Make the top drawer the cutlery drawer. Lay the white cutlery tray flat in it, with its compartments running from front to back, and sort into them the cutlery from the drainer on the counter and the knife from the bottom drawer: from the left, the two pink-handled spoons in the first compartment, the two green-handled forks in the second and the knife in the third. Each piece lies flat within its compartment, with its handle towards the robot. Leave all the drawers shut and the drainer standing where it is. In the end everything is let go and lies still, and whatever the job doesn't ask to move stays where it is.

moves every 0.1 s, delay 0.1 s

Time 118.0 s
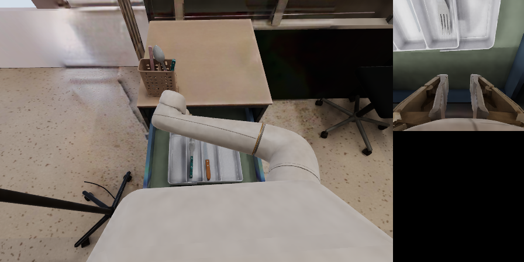C563 R485681353506592538600497493030e551600268

R476462511519499500500
R477463510519499500500
R477463510519499500500
R477463510518499499500
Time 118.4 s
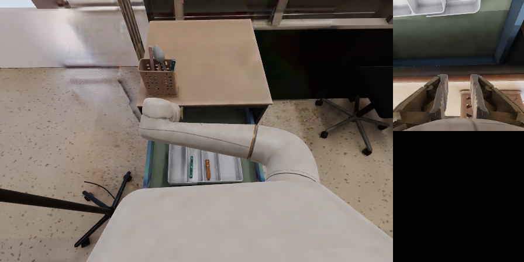C563 R475665359506576565600499492030e547597265

R477463510518499499500
R476464510518499500500
R477464510518499500500
R478464511519499499500
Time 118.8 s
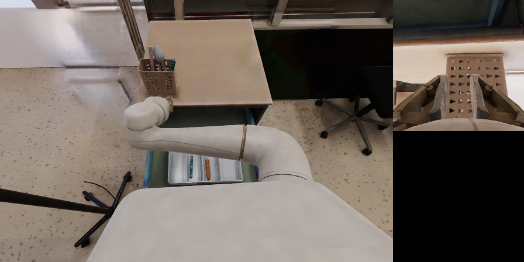C563 R467650363506556582600501493030e543595266

R478465512519500499500
R478465512518500499500
R478466513517499500500
R479466514518499500500
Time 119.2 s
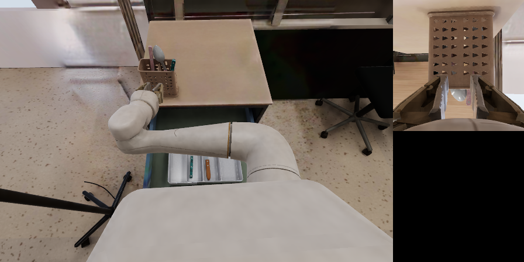C563 R460637368506535594600501493030e538596269

R480467515518500500500
R481471514516500500500
R483474513514500500500
R491486507507500500500e488498504
